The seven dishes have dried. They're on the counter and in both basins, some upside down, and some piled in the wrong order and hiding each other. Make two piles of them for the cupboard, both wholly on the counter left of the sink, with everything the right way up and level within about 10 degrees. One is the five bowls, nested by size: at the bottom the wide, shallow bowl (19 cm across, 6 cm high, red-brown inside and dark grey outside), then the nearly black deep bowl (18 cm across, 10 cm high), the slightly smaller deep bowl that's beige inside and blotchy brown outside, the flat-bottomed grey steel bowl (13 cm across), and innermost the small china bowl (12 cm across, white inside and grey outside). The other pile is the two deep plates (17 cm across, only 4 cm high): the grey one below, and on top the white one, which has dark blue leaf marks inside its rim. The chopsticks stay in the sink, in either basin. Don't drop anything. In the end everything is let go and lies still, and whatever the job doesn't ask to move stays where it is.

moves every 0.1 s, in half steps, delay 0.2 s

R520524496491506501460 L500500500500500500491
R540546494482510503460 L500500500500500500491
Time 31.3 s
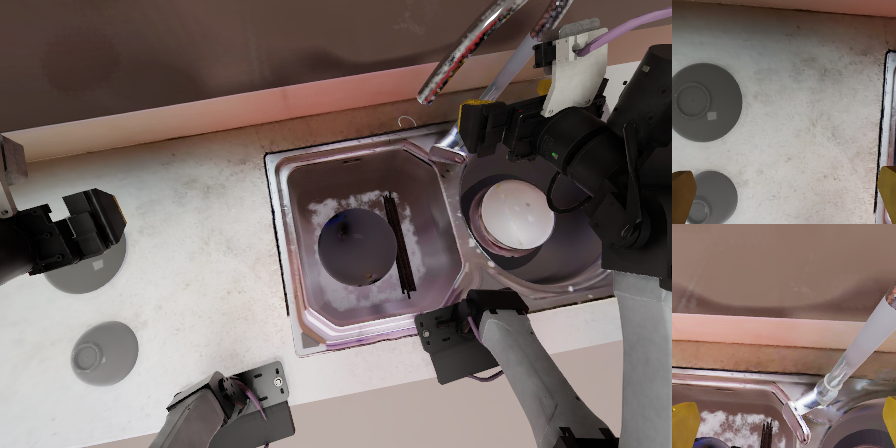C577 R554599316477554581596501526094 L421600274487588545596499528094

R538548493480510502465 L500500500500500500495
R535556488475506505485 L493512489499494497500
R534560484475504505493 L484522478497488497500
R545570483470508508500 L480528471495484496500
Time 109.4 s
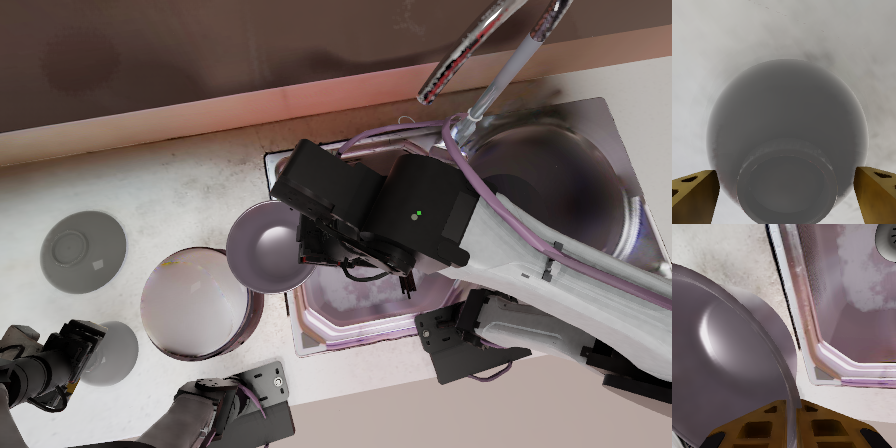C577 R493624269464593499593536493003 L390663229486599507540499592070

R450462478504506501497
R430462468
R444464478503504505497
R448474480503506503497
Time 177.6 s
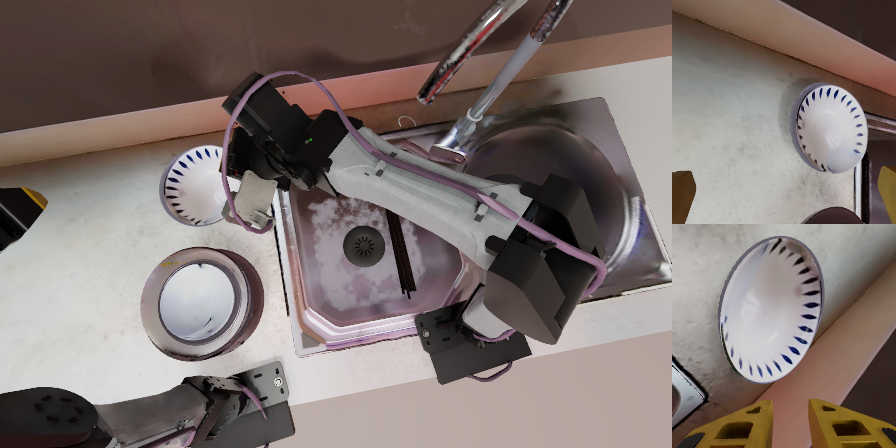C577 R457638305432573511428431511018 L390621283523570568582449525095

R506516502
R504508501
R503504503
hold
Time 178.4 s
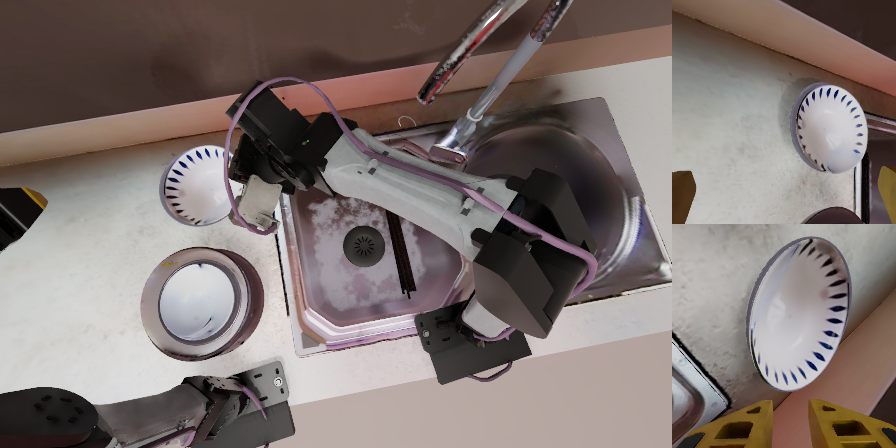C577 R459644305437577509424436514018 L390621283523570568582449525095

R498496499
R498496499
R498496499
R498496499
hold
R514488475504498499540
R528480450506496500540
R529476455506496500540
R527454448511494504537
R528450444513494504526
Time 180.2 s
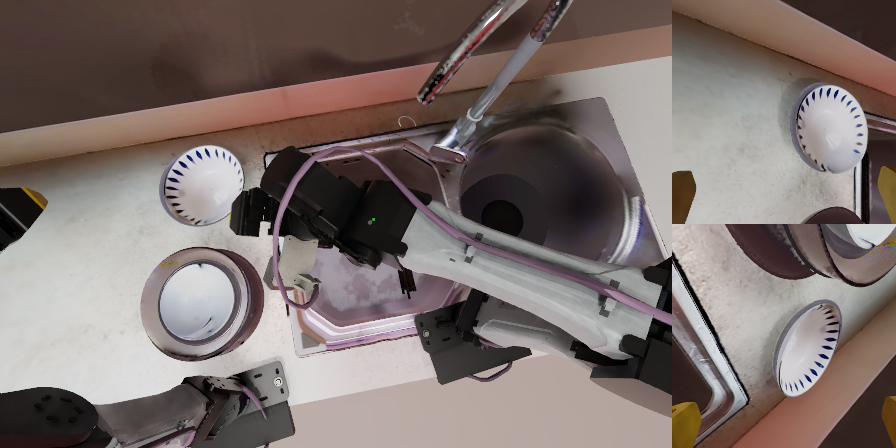C577 R473635281435575512424434499093 L390621283523570568582449525095

R557478432509498499500
R558480434509498497500
R558482434509498497500
R559484437508498496500
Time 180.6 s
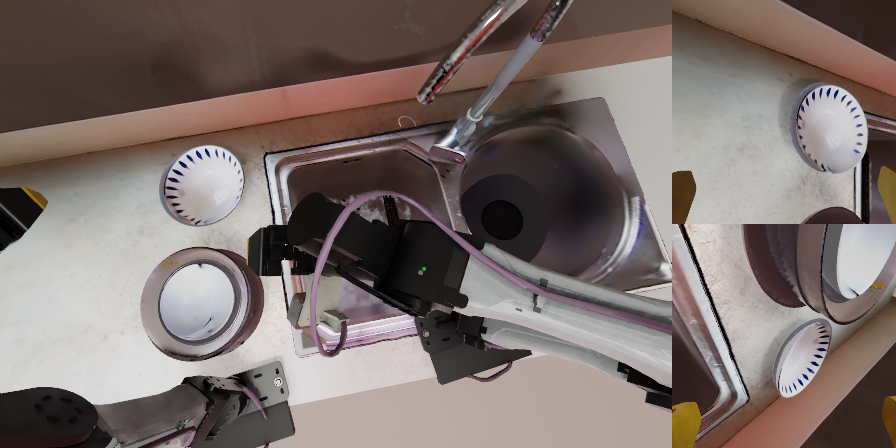C577 R481630269433573513426434491093 L390621283523570568582449525095

R560488443508498496500
R547492462505502497500
R542496471505504497500
R539498476503504497500
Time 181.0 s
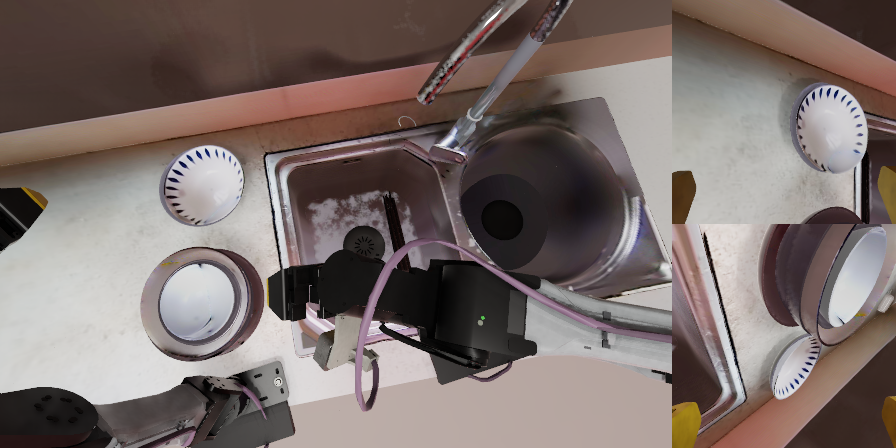C577 R487627258432572513427433485093 L390621283523570568582449525095

R535498475503502497500
R531494480503502497500
R528496486503502499500
R524498489
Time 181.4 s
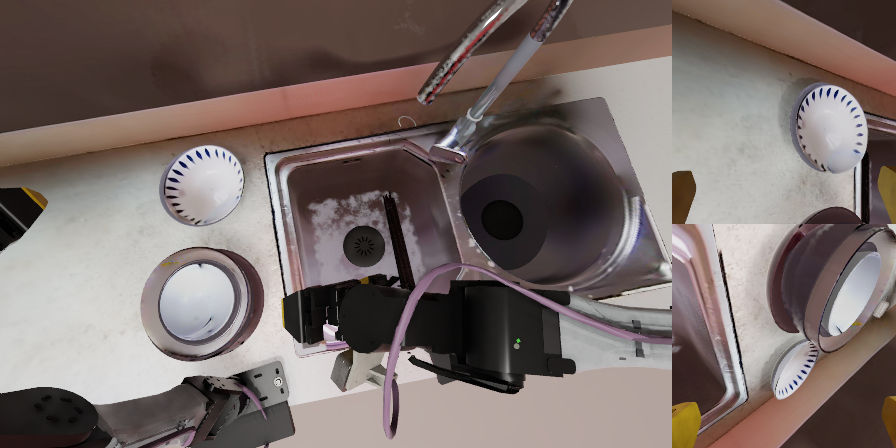C577 R493625252431571513428433481093 L390621283523570568582449525095

R522496490503502499500
R520496489
R520496489503502499500
R519494491
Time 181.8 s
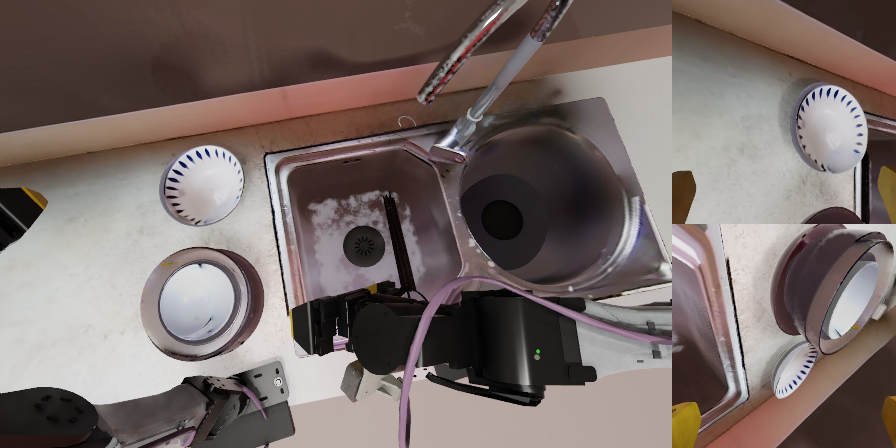C577 R495625250431571513428434480093 L390621283523570568582449525095

R516494497
R511496499
R508498502
R506498500
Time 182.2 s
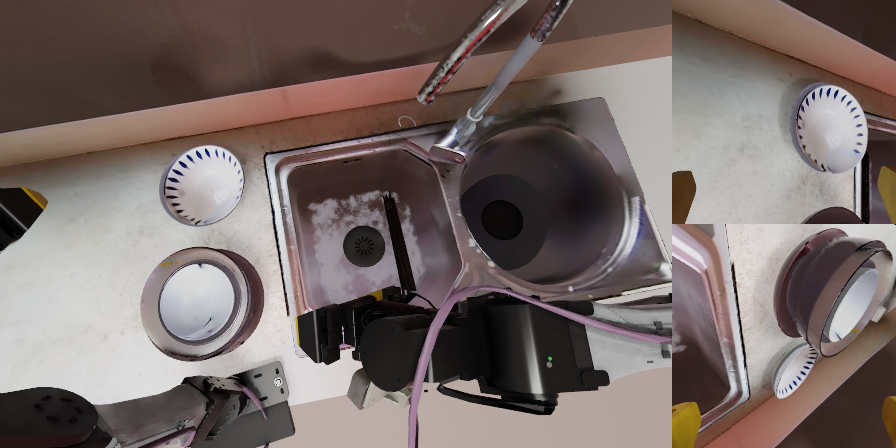C577 R497624248431571514428434479093 L390621283523570568582449525095

R506498502
R506498500
R506496500
R504496499
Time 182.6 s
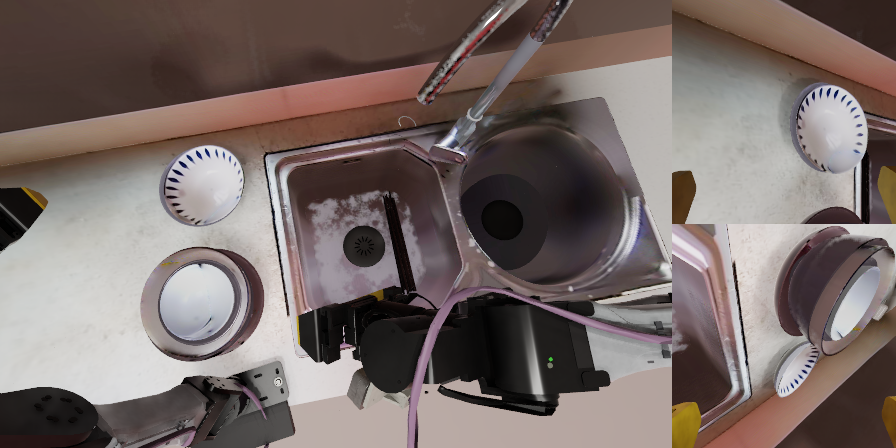C577 R497624248432571515427434480093 L390621283523570568582449525095

R502496501
hold
hold
hold
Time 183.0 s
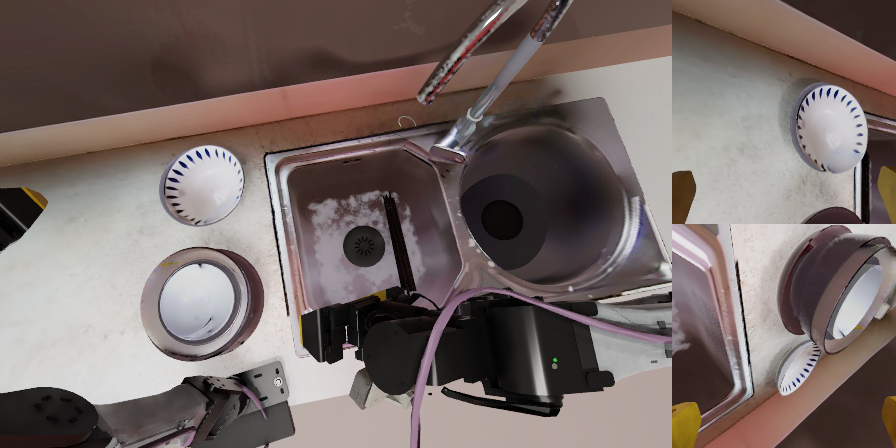C577 R498624248432572515427435480093 L390621283523570568582449525095

hold
hold
hold
hold
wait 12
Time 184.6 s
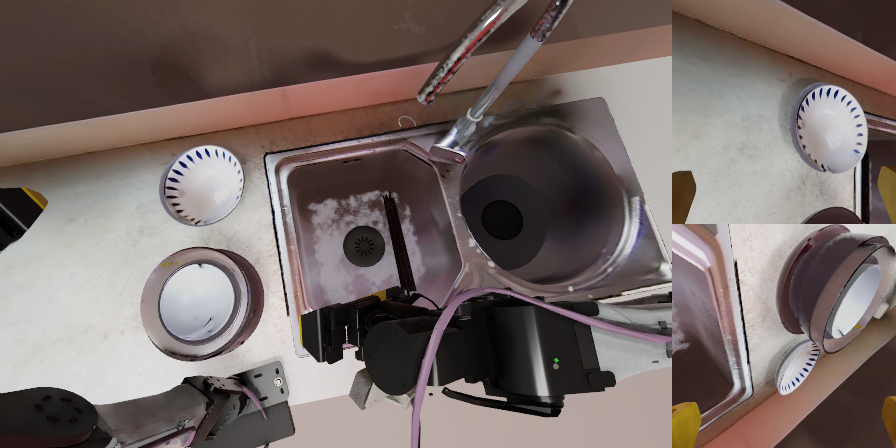C577 R498624248432571515427434480093 L390621283523570568582449525095

hold
hold
hold
hold
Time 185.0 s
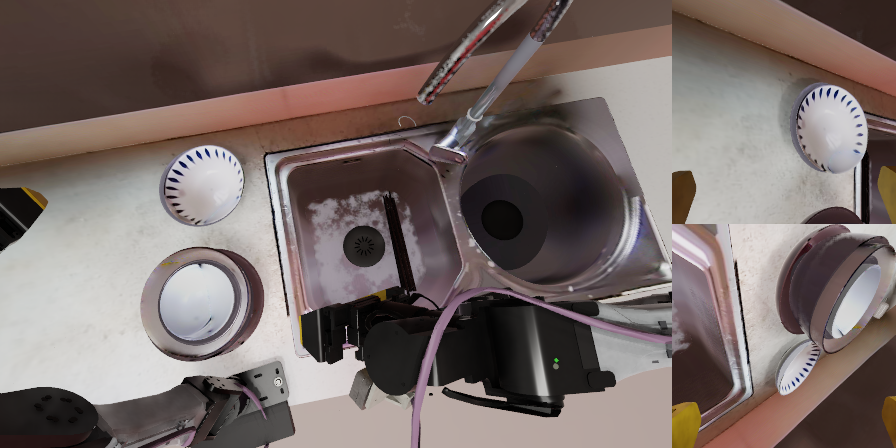C577 R498624248432571515427434480093 L390621283523570568582449525095

hold
hold
hold
hold
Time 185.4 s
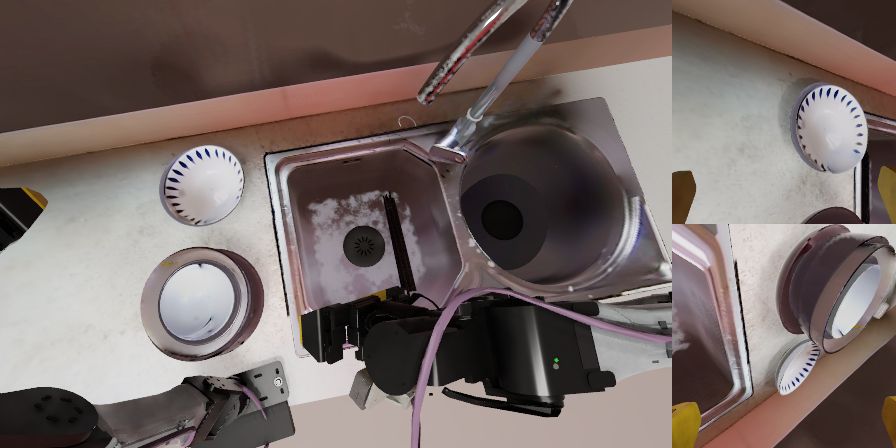C577 R498624248432571515427434480093 L390621283523570568582449525095

hold
hold
hold
hold
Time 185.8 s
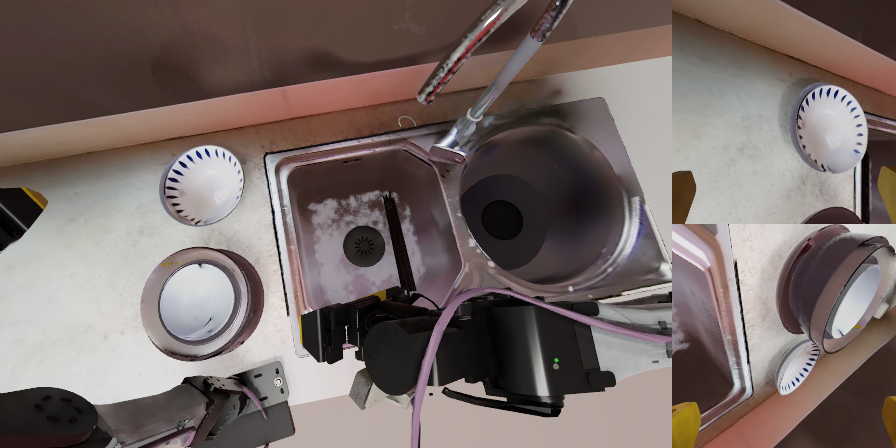C577 R498624248432571515427434480093 L390621283523570568582449525095

done
